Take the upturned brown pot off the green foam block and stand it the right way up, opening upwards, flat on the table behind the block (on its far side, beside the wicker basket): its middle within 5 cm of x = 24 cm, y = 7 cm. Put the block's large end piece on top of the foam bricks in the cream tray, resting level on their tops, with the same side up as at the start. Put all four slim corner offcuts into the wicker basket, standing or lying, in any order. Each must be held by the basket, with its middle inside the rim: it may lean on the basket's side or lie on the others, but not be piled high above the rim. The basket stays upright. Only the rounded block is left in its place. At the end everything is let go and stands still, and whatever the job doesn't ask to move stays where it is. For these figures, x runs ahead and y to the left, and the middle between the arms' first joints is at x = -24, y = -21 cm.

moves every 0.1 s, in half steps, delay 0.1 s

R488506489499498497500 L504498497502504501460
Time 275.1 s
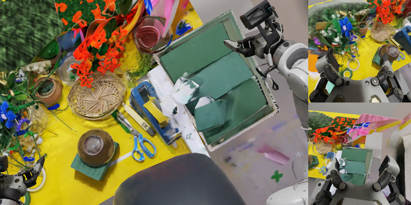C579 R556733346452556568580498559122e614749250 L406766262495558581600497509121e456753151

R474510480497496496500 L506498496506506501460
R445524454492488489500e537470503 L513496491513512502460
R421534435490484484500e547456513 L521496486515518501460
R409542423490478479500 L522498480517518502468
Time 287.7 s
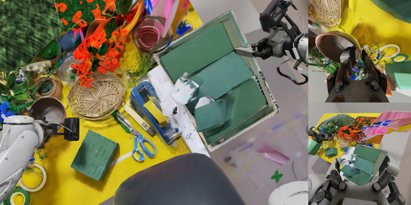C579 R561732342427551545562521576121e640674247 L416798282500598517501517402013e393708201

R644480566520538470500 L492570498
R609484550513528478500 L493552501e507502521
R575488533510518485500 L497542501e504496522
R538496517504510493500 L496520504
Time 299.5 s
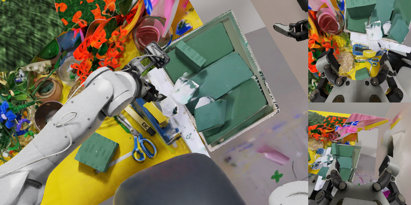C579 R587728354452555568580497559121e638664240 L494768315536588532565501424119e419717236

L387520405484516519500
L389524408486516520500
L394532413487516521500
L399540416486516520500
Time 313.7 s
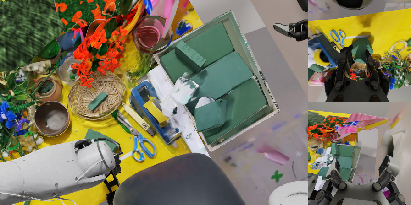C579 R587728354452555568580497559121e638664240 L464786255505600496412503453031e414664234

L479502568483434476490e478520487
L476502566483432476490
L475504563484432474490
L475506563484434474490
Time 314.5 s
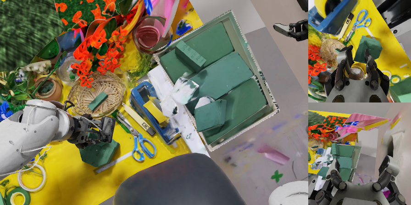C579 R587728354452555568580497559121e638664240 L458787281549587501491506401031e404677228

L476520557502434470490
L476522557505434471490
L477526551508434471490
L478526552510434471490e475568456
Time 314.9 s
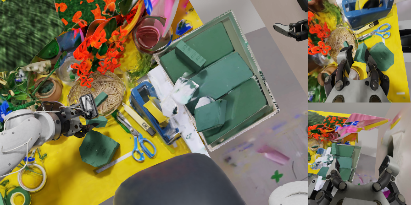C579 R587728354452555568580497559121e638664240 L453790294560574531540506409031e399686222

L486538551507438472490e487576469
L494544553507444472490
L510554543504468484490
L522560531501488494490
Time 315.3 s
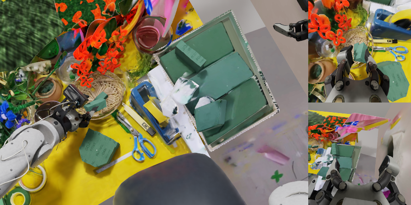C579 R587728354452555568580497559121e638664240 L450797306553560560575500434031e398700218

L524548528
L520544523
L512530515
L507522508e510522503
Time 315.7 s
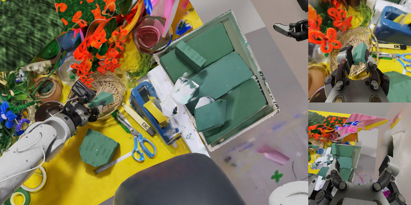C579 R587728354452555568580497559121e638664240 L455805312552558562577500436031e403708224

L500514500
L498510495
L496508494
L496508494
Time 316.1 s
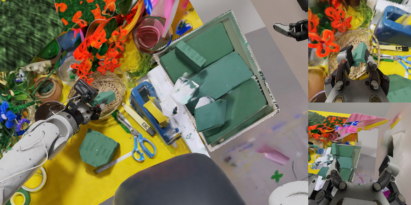C579 R587728354452555568580497559121e638664240 L456807313552558562577500436031e404710225

L496508494
L496508494
L496508494
L496506496
L497504496
L496504498
hold
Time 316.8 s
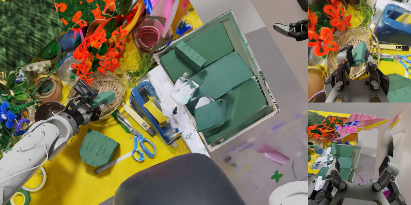C579 R587728354452555568580497559121e638664240 L456807313552559562577499436030e404710224

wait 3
L497500496500500500514
L495500493500500500514
L490488488500500500512
L491472487
L480450478500502500500
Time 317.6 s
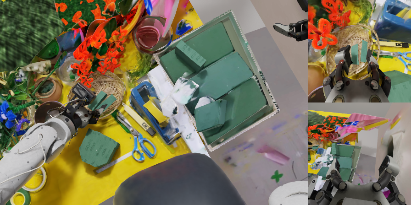C579 R587728354452555568580497559121e638664240 L454807310552560561577499436043e402709223

L471434468499506502500
L479436471499526511500
L492448476495546518500
L498460486495552522500e503464513
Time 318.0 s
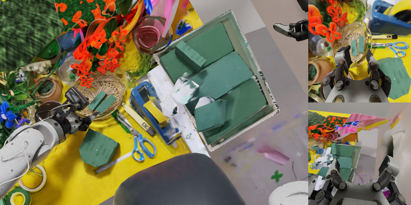C579 R587728354452555568580497559121e638664240 L450798302556565551567501426043e397700218

L497468492495552524500e509474522
L505472494495556524500
L505472498495560527500
L507478495499566529500
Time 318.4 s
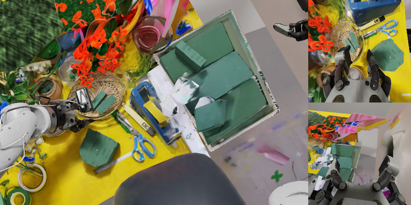C579 R587728354452555568580497559121e638664240 L449794297559578522530504405043e400694224

L509482491500570531500
L511490488504570531500
L510494489507572530500
L510500485510572530500
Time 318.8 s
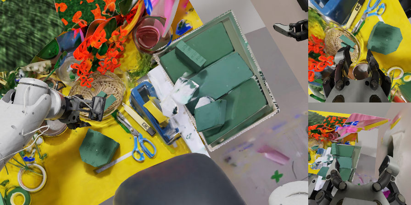C579 R587728354452555568580497559121e638664240 L450792293543590496478506402043e408688234

L511504488515572528500
L511510483519572525500e543452531
L512512481520572526500e543452526
L507512477518570527500
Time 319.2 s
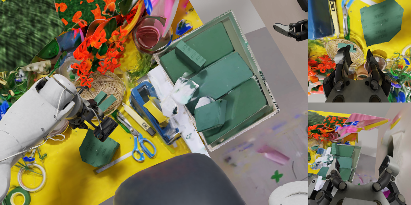C579 R587728354452555568580497559121e638664240 L451795291519598491431507428043e416681241

L510514480517568524500
L510510485512548517500
L508504488508530511500
L504498496504514504500
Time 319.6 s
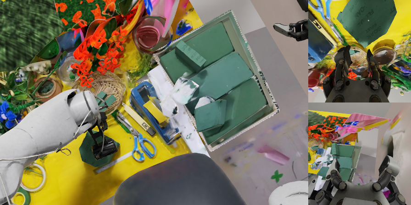C579 R587728354452555568580497559121e638664240 L451798287501600498408500461043e422676244

L506496496
L506496501
L506498501
L504498500
L504496500
L504496500
L504496500
L504496500
L504496500
L504498502
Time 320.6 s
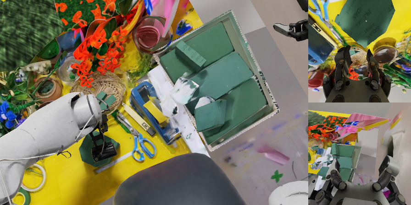C579 R587728354452555568580497559121e638664240 L451798287499600500406499465043e423675244

hold
hold
hold
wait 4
L500508500500500500527
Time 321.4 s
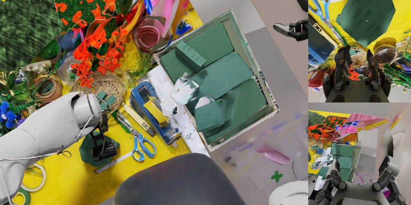C579 R587728354452555568580497559121e638664240 L452798287499600500406499465043e423675244

L499516502501500498527
L499530502501500498517
L495538502
L496542498
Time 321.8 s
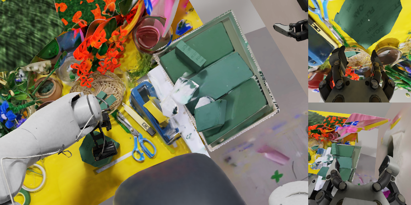C579 R587728354452555568580497559121e638664240 L452802288501600500406501465069e423678245

L496542498
L499532497
L499522497
L498512499
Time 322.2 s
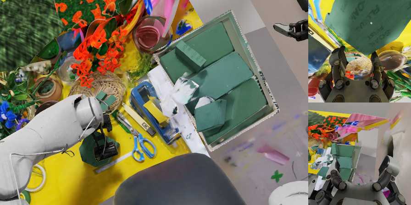C579 R587728354452555568580497559121e638664240 L452808288501600500406501465069e424683247

L496506498
hold
hold
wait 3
L504500500500500500460
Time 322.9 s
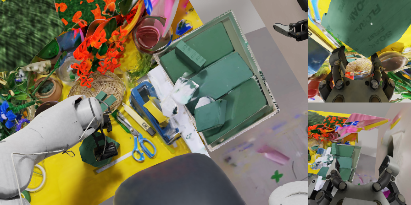C579 R587728354452555568580497559121e638664240 L452810288500600500406500465069e424684247

L508500502500500500460
L508500502500500500460
L504500502500500500462
L502500501500500500473
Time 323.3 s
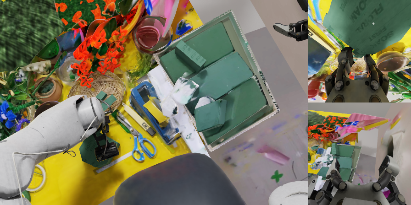C579 R587728354452555568580497559121e638664240 L452810288500600500406500465027e425684247

L503500499500500500474
L502492501500500500474
L500486504
L498456508500500500475
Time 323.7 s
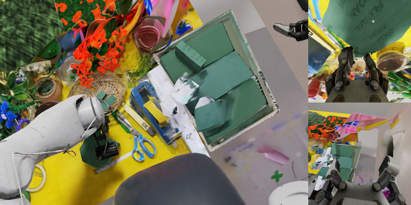C579 R587728354452555568580497559121e638664240 L452809288500600500406500465025e424683247

L497430510500498500475
L499410511500498500475
L501402507
L501420507
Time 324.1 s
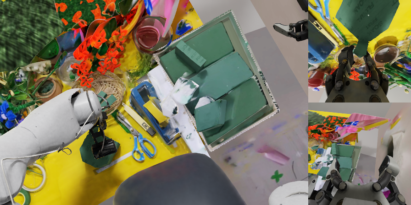C579 R587728354452555568580497559121e638664240 L452795289500600499406500465025e423674245

L499442506
L500472500
L500488500
hold
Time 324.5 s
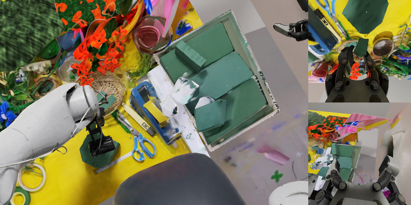C579 R587728354452555568580497559121e638664240 L452786290500600500406500465025e423667242

hold
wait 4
L498500504497488496490
L495500509495476493490
L489502517491454487490
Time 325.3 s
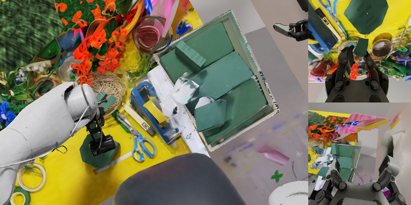C579 R587728354452555568580497559121e638664240 L452785290503600498410501457025e421669241

L485502521487436482490
L482502527485428481490
L483504529485426481490
L483506529488426478490e483528494
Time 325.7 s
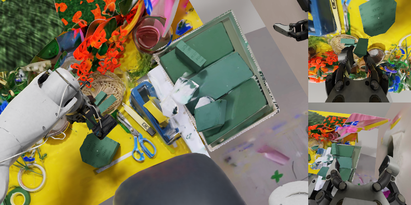C579 R587728354452555568580497559121e638664240 L449785294517598492437504422025e417674240

L482508527491426478490e482522491
L475512523493428479490
L478514522495426475490
L480516521499426475490
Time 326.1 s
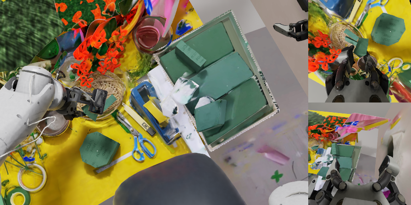C579 R587728354452555568580497559121e638664240 L446786300536593501488505401025e412679237

L480518521503426477490
L485522517504428475490
L487524516506428474490
L489536517505428476490
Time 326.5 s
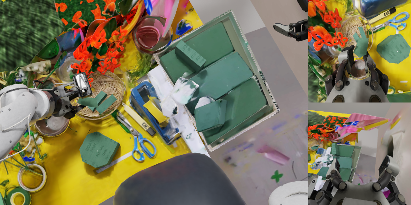C579 R587728354452555568580497559121e638664240 L443789306546585527543506410024e404685229

L494544517505430476490
L507558517504456484490e492564485
L519566516500480491490e510568507
L519562521500490496490
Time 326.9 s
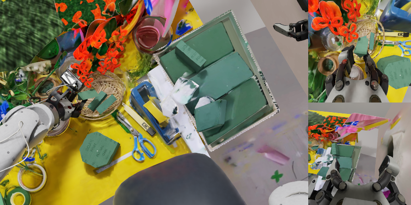C579 R587728354452555568580497559121e638664240 L442798311541577549576501434024e401694225

L520554519
L512538513
L507522508
L503510504
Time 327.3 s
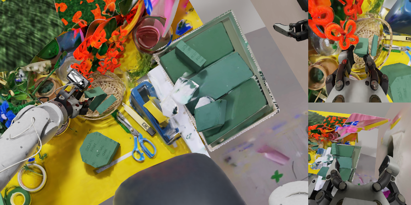C579 R587728354452555568580497559121e638664240 L445807314541576550577500437024e405702228

L504504502
hold
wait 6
L497502496500500500514
L495500493500500500514
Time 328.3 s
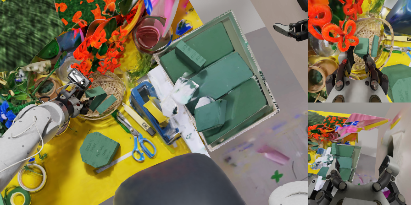C579 R587728354452555568580497559121e638664240 L445808315541576550577500437024e405702229

L492490489500500500512
L488478487
L481456484
L476442477
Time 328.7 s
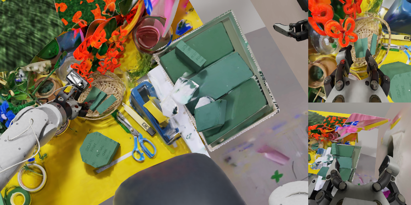C579 R587728354452555568580497559121e638664240 L444805312541576550577499437036e403700227

L492436462494508508500
L510438449487516516500
L549452439478528527500e496452496
L571470430469536536500e516460526
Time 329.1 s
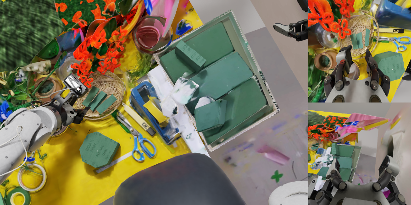C579 R587728354452555568580497559121e638664240 L444794303537584540572501431036e399690222

L591488431469540538500
L585504433473540540500
L576522433475536541500
L569532439478534540500
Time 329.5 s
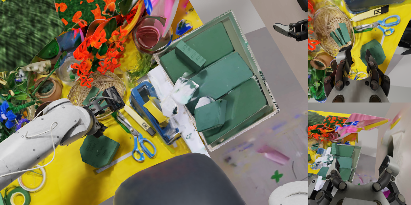C579 R587728354452555568580497559121e638664240 L459793288517598512551501414036e407684232

L552526455484526528500e558520554
L534518472489516517500e537524530
L514508489496506507500
L506502496
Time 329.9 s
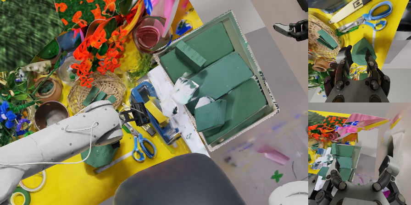C579 R587728354452555568580497559121e638664240 L468798280500600500537500407036e418686243

hold
hold
hold
L497508501500500500524
L498516499500502500524
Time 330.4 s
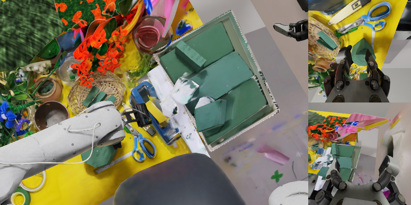C579 R587728354452555568580497559121e638664240 L469798280500600500536500407040e419687243

L499530497500502500515
L500538496
L499540497
L500540500
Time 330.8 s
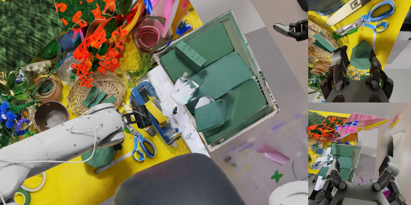C579 R587728354452555568580497559121e638664240 L469804280500600500536500407059e419690244

L500530500
L499522497
L500510500
L500504500
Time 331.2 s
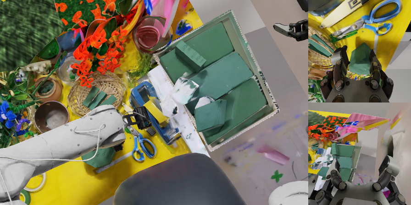C579 R587728354452555568580497559121e638664240 L469809280500600500536500407059e421693245

hold
hold
hold
L500500504500502500460
L500500509500502500460
